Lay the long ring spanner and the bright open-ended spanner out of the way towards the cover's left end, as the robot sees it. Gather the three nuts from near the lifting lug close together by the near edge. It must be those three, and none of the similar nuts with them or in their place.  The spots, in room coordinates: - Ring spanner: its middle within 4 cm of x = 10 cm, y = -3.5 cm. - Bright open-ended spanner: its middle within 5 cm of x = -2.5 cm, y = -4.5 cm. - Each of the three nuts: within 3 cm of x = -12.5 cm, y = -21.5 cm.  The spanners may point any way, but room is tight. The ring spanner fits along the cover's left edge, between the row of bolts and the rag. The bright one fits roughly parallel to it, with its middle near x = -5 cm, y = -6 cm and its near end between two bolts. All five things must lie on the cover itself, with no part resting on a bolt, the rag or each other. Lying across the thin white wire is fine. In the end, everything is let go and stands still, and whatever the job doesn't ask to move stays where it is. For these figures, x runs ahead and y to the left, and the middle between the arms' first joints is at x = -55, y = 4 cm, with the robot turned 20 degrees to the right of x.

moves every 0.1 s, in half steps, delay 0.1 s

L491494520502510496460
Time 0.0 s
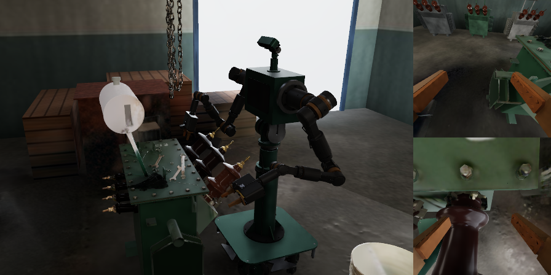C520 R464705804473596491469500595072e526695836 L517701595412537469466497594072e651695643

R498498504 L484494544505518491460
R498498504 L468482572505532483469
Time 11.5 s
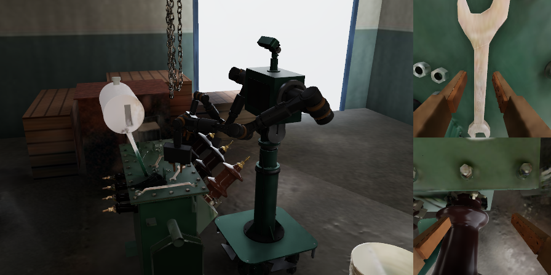C520 R464705804473596491469500595072e526695836 L460712692497598519597507478028e534640649

L500506500
L500500500
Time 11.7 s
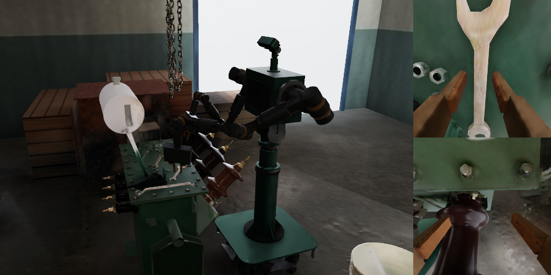C520 R464705804473596491469500595072e526695836 L460712692497598518597507478028e534640650

L500500500
L500500500
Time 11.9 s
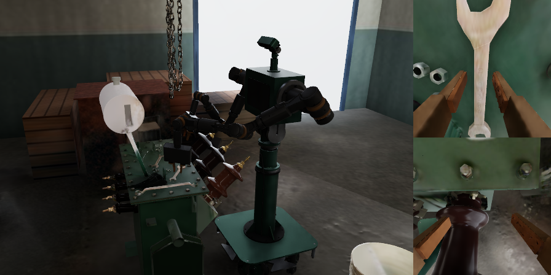C520 R464705804473596491469500595072e526695836 L460712692497598518597507478028e534640650

L502498499
L502496499
hold
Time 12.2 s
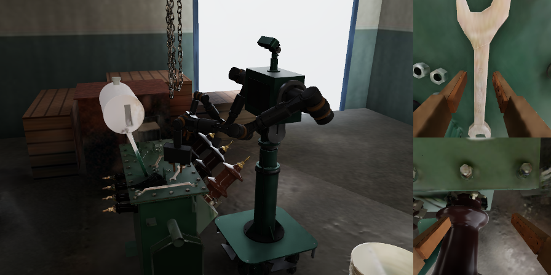C520 R464705804473596491469500595072e526695836 L460712692497598518597508478028e534641650

L502500499500500500471
L502500499500500500472
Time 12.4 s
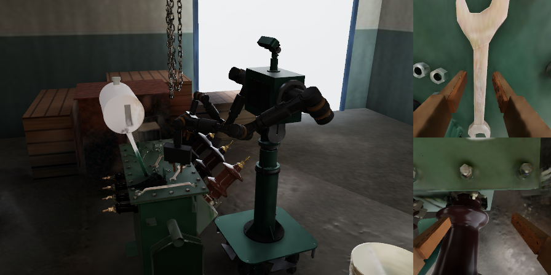C520 R464705804473596491469500595072e526695836 L460712692497598519597508478023e534641649

L500500500500500500481
L500500500500500500486
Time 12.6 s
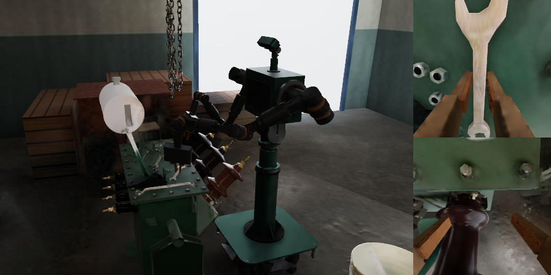C520 R464705804473596491469500595072e526695836 L460712691497598519597508477014e534641649

L500500500500500500486
L500500500500500500486
L505476496500496500490
L511454494500492500490
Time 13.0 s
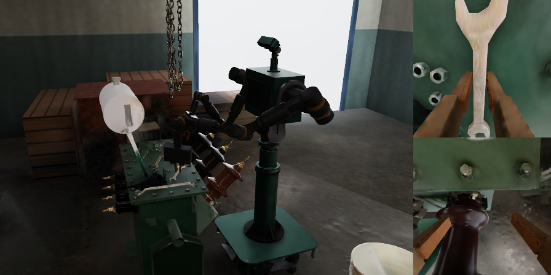C520 R464705804473596491469500595072e526695836 L461711691497598519597507478014e534642648

L518428488500478500490
L522408482500466500490
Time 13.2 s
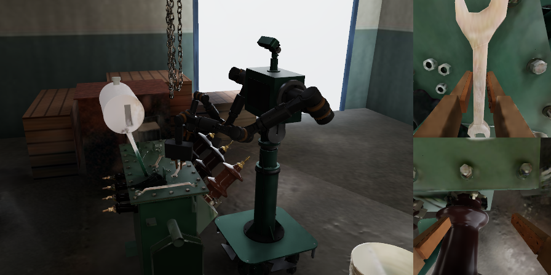C520 R464705804473596491469500595072e526695836 L462705691496598518598507483014e535643646

L517434479501452502490
L514464479501440502490
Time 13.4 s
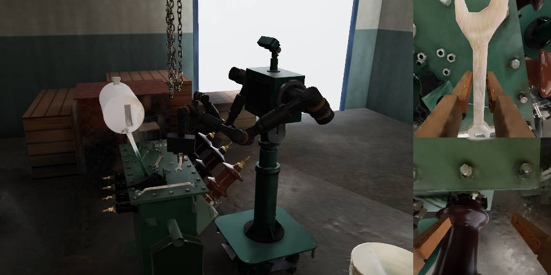C520 R464705804473596491469500595072e526695836 L464695689493598517600507499014e536646643

L515488480500438500490
L512496483500438500490
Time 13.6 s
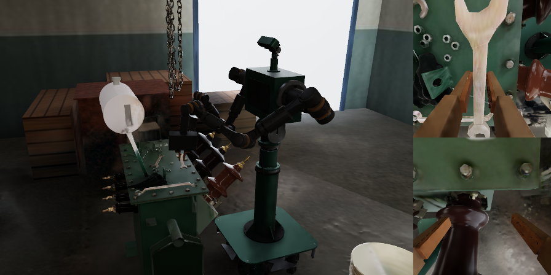C520 R464705804473596491469500595072e526695836 L466693686489598515597507522014e538650642

L510502484500436500490
L509502482500436500490
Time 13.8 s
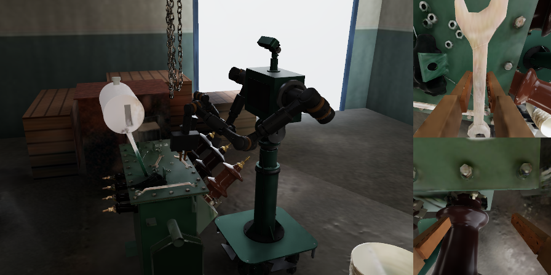C520 R464705804473596491469500595072e526695836 L467692684486598511589508545014e539654643

L510504484500438500490
L510504484500438500490
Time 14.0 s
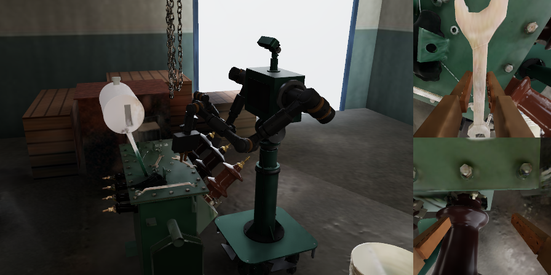C520 R464705804473596491469500595072e526695836 L467693682483598507575508566014e541656644

L510502484502436499490
L510502484500436500490
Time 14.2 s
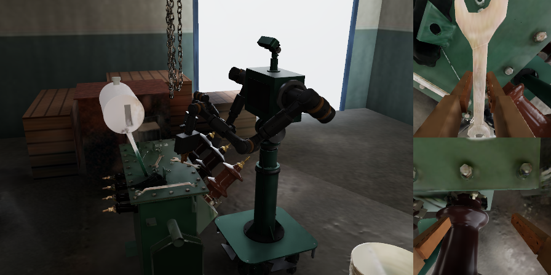C520 R464705804473596491469500595072e526695836 L468693680482598503557508582014e543659647

L510502484500438500490e516514539
L512502486501438502490
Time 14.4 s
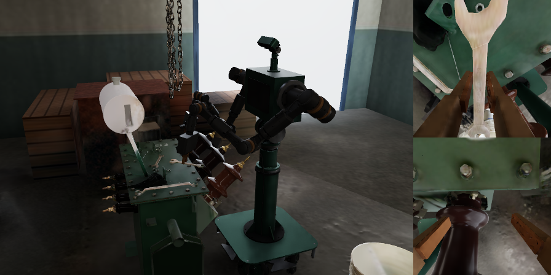C520 R464705804473596491469500595072e526695836 L469693677481598498535508593014e544660650

L510502487503436500490
L510504484502436499490
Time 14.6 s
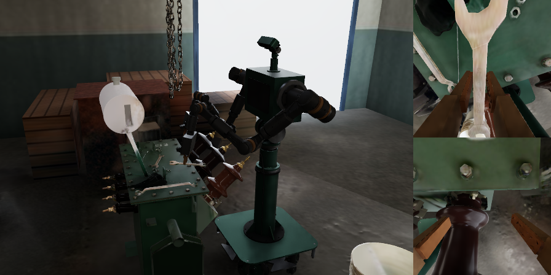C520 R464705804473596491469500595072e526695836 L470693676482598494511508599014e546661654

L510506484500436500490
L509508485500438500490
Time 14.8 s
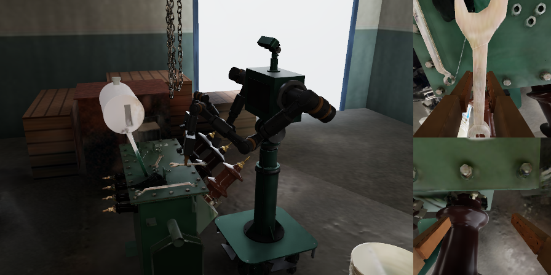C520 R464705804473596491469500595072e526695836 L471693674484598490486508599014e546661657

L507530484500440500490
L505550483500440500490
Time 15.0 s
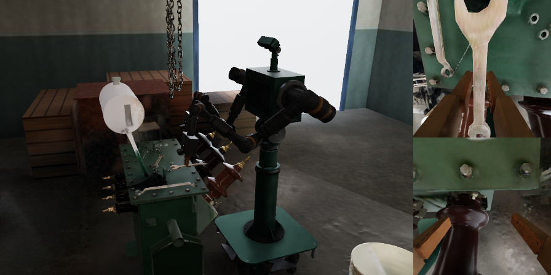C520 R464705804473596491469500595072e526695836 L472695672486598487463508593014e547661660

L502566490500466497490
L497572497502492499490
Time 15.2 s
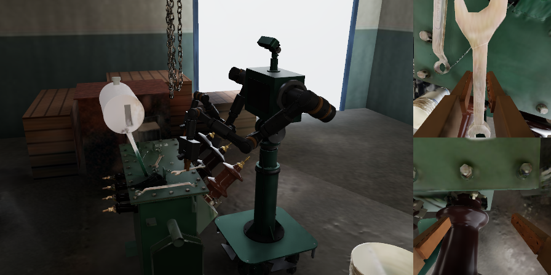C520 R464705804473596491469500595072e526695836 L472701670489598484446508584014e548662661

L499556496
L502536496
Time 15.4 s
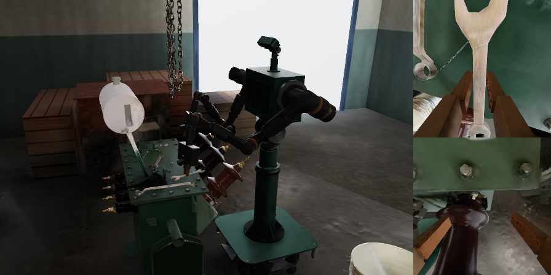C520 R464705804473596491469500595072e526695836 L472708670490598485445507583014e549664661

L500516500499500498514
L500506500499500498514
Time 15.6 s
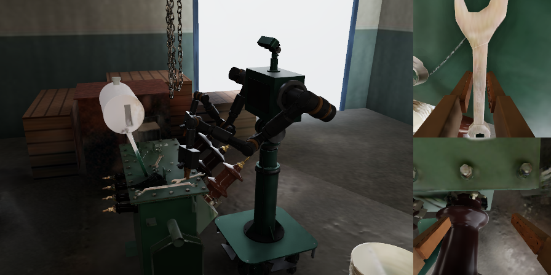C520 R464705804473596491469500595072e526695836 L472711670490598485445507583015e550665661

L500502500500500500511
hold
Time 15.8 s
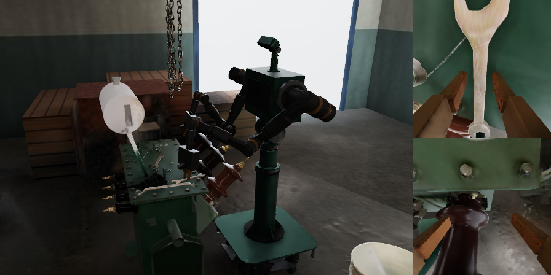C520 R464705804473596491469500595072e526695836 L472712670491598484445508583027e550665661

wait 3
L495474504
L491450505500500503500
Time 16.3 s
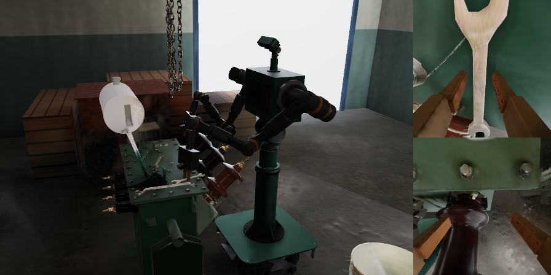C520 R464705804473596491469500595072e526695836 L472711670491598484445508583027e550664661

L448456534495502517500
L411474561493506526500
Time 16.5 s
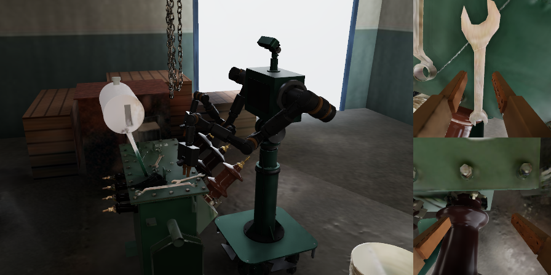C520 R464705804473596491469500595072e526695836 L469707671488598484445507583027e548662662

L401484569491508528500
L402494566490506526500
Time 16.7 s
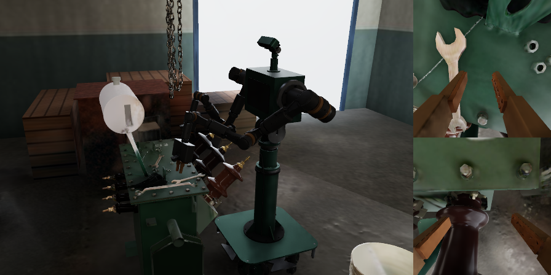C520 R464705804473596491469500595072e526695836 L459705678477596482446503584027e545656664

L429498549492504519500
L454496532496504514500
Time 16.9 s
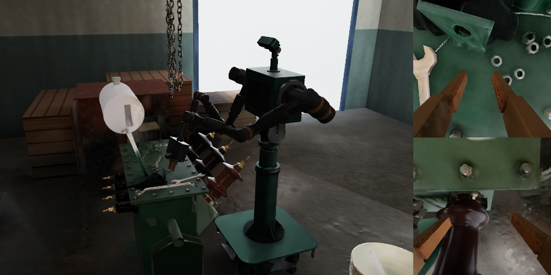C520 R464705804473596491469500595072e526695836 L450705685469593479447501585027e542649667

L478500515498502507500
L496498501
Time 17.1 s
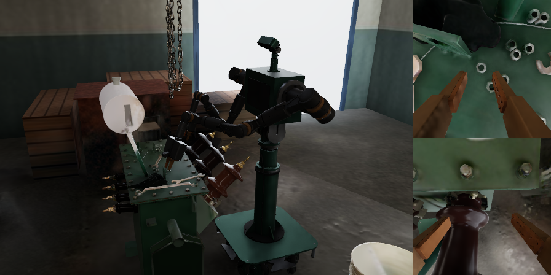C520 R464705804473596491469500595072e526695836 L446705687465591479448500586027e541645669

hold
hold
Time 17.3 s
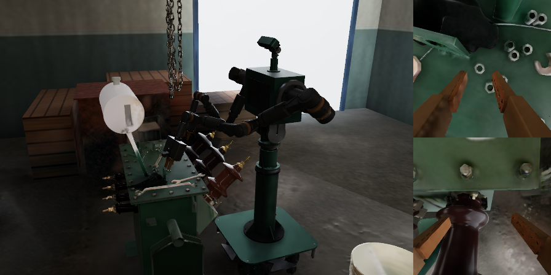C520 R464705804473596491469500595072e526695836 L445705688464591478448500586027e541645669

hold
L491516495
L482532487
L490532488
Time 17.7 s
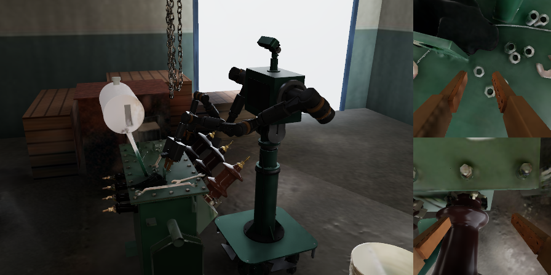C520 R464705804473596491469500595072e526695836 L444707687464591478449500586027e540643669

L498528494
L500518500500500500472
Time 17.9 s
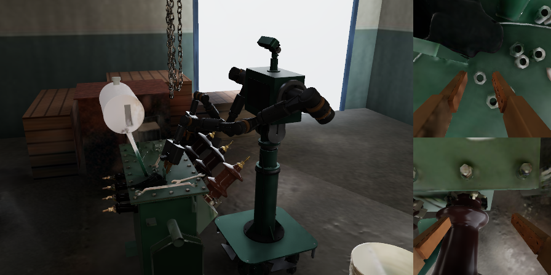C520 R464705804473596491469500595072e526695836 L443710686464591478448500586027e540642669

L500508500500500500472
L500502500500500500481
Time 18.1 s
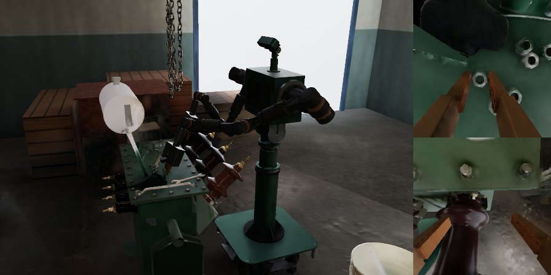C520 R464705804473596491469500595072e526695836 L443712686464591478448500586018e540642669

L500500500500500500483
L500500500500500500483
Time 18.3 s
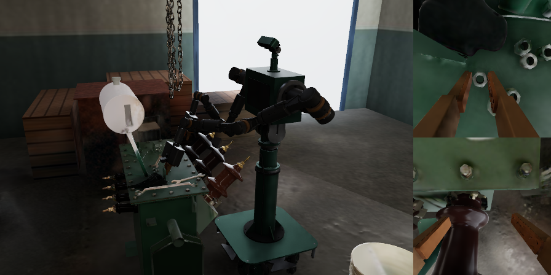C520 R464705804473596491469500595072e526695836 L443712686464591478448500586017e540642669

L500500500500500500483
L504482502
L507462505
L525460534500518500490
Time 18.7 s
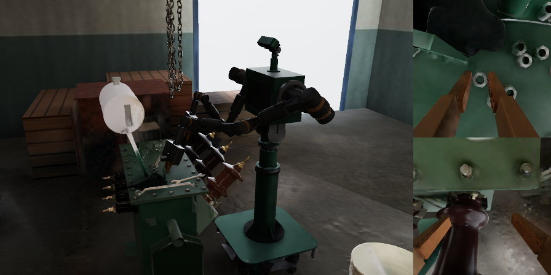C520 R464705804473596491469500595072e526695836 L443709686464591478448500585017e540644669

L543462560500534500490
L558484579502546499490
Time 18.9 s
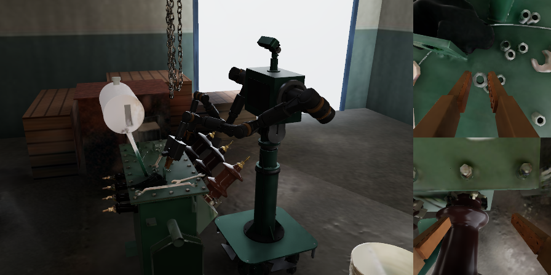C520 R464705804473596491469500595072e526695836 L446703691462590481456501590017e543648669

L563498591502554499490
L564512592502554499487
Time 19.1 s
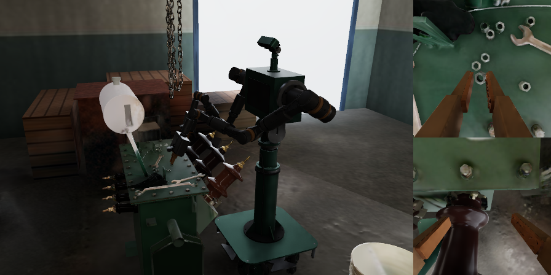C520 R464705804473596491469500595072e526695836 L452701700459590488474501597007e547656671

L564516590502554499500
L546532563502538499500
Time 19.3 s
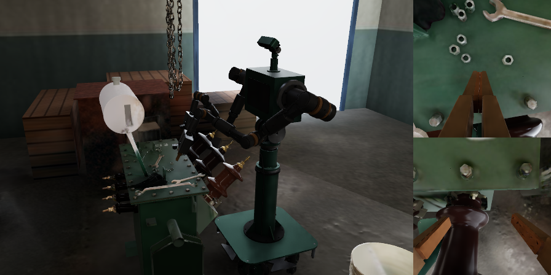C520 R464705804473596491469500595072e526695836 L459702709458591497495500600000e552661672

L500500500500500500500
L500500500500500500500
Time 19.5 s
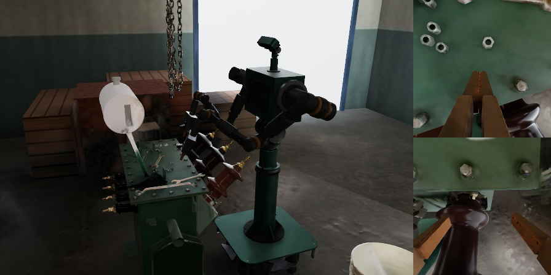C520 R464705804473596491469500595072e526695836 L462705714458591502504500600000e554664672

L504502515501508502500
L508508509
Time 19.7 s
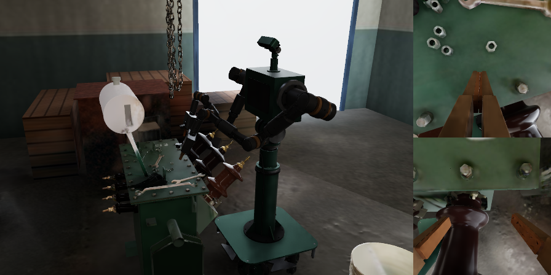C520 R464705804473596491469500595072e526695836 L462704714457590502505500600000e554664672

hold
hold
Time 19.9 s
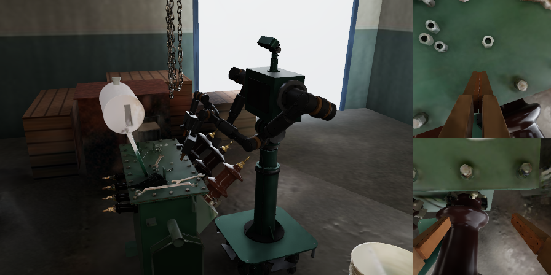C520 R464705804473596491469500595072e526695836 L462705715458591503506500600000e554664672

hold
L491500489500488500528
L482500478499478498528
L472498466499462498522
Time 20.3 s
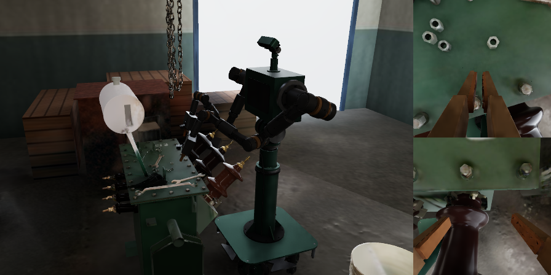C520 R464705804473596491469500595072e526695836 L461705713458591500500500600011e553663672

L464496455500448500511
L462496453502446499500
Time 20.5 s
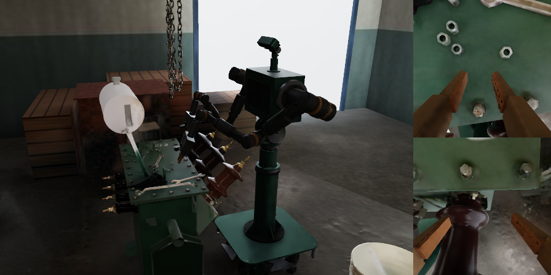C520 R464705804473596491469500595072e526695836 L458705709459591493482500598027e551659674

L464494455500448497500
L471492467499464498500
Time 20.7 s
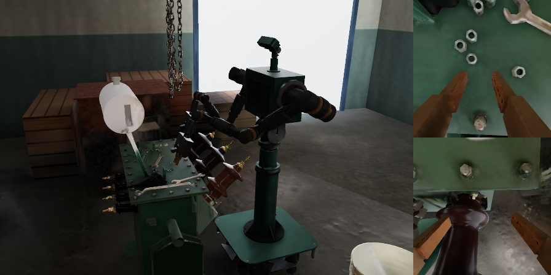C520 R464705804473596491469500595072e526695836 L454706704463592485462500593027e548653675

L480490478498478501500
L491496489500488500500
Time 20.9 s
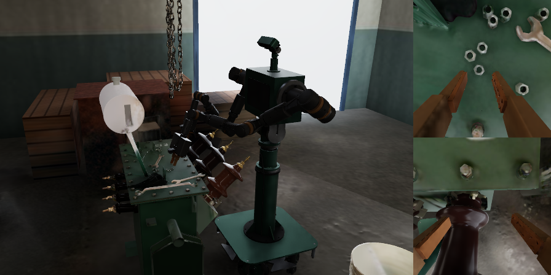C520 R464705804473596491469500595072e526695836 L452705700465591480452500588027e545646676

L496498498
hold
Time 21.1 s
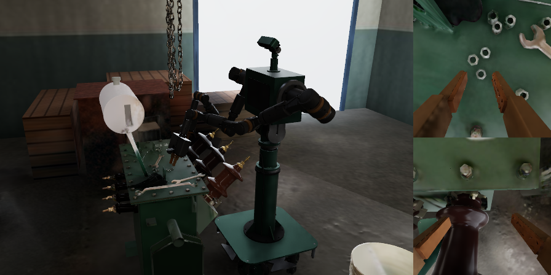C520 R464705804473596491469500595072e526695836 L451705699465591479449500586027e544644676

hold
hold
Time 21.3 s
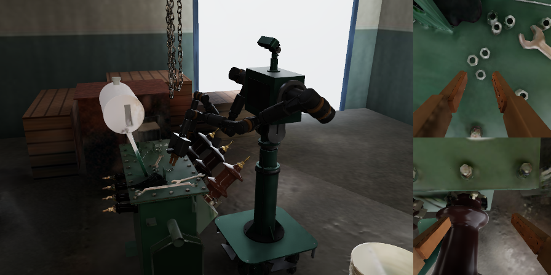C520 R464705804473596491469500595072e526695836 L451705699465591479449501586027e543644676

hold
L500504500493496508500
L500508500490490516500
L501520502486488521500
